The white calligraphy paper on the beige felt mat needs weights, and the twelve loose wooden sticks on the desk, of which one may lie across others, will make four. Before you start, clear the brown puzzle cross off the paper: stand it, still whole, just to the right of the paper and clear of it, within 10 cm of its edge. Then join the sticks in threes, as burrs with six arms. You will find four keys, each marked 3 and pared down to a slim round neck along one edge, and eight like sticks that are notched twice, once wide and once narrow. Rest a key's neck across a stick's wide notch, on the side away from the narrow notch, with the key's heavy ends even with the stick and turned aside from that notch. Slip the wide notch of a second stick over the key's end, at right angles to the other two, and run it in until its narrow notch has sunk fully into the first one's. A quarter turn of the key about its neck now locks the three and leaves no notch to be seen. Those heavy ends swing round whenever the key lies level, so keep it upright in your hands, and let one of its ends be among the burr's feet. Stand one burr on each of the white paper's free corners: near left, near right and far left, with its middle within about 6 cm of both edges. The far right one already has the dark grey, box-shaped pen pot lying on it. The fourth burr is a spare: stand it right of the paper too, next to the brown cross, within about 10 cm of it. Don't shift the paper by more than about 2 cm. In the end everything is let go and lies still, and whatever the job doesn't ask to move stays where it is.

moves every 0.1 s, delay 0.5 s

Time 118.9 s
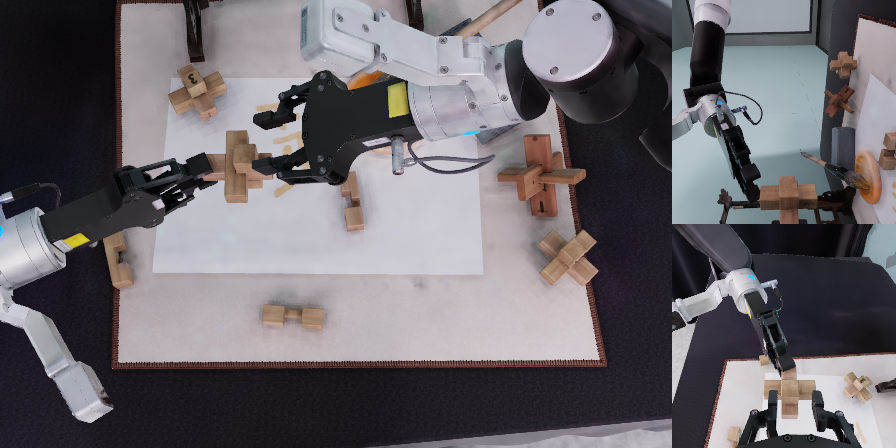C572 R480659319413549500499498600033e600622271 L468668318590500543500600501017e378620236

R497501499500500501467
R499500500500500501467
R500500500500500500480
R500500500500500500484
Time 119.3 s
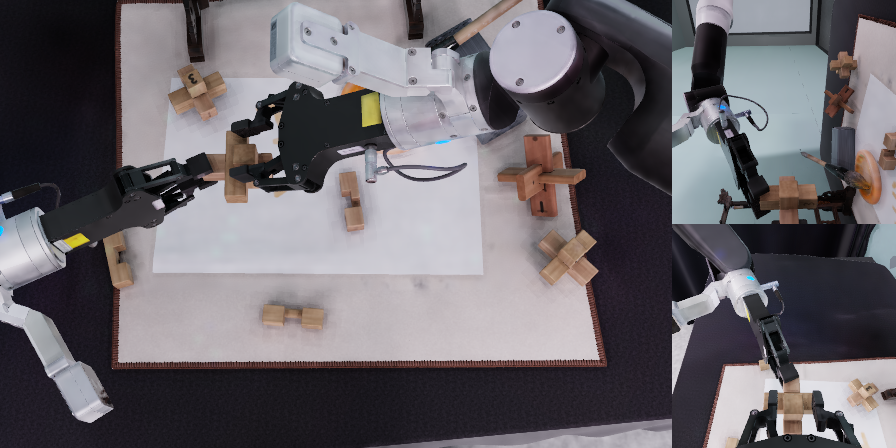C572 R475661319413549500499498600033e597624272 L468668318590500543500600501017e378620236

R500499500500507500484 L500500498500493500490
R499499501500514500484 L501500497500485500490
R500500497499516500490 L502501492499483499490
R500501496499517501490 L503501491499483499490
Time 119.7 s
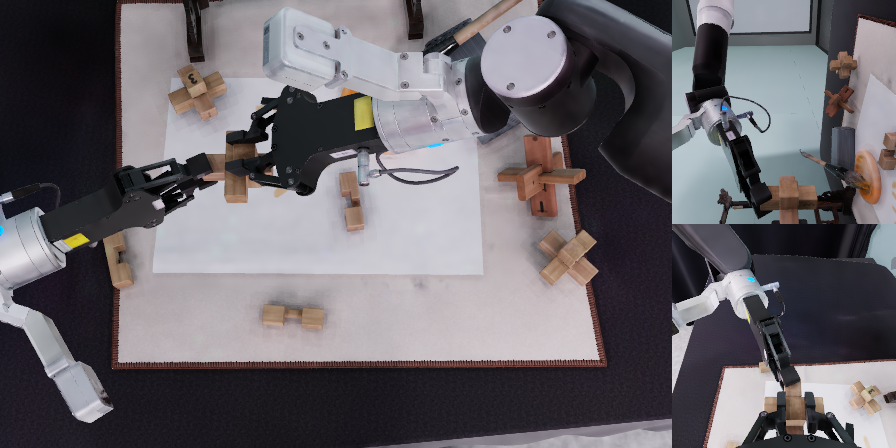C572 R474662319413549500499499600018e597625272 L468668318590500543500600501017e378620236

R500501496499517501490 L504501491499483499490
R500501496499516500490 L504501492499484499490
R500501497499516500490 L504501492499484499490
R499501497499517500490 L504502493499483499490
